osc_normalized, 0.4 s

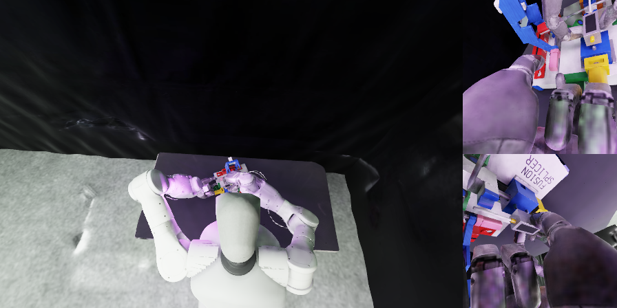R 442 73 116, -10 24 -97, -91 -41 -1, 16, tips -37 -83 196, -33 -105 195, -18 -75 99, 1 -78 91, 19 -87 80. L 466 145 116, 57 -78 -24, -33 5 -94, 29, tips -44 77 197, -42 114 197, -17 75 101, 3 76 93, 21 82 84. Camera -86 36 1324, 53 2 -85, 8 -100 2

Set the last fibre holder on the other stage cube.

[0.001, 0.001, -0.029, 0.000, 0.000, 0.000, 0.77, 0.000, 0.000, 0.000, 0.000, 0.000, 0.000, 0.000, 0.000, 0.000, 0.000, 0.000, 0.000, 0.000, 0.000, 0.000, 0.000, 0.000, 0.000, 0.000, 0.000, 0.000, 0.34, 0.000, 0.000, 0.000, 0.000, 0.000, 0.000, 0.000, 0.000, 0.000, 0.000, 0.000, 0.000, 0.000, 0.000, 0.000]
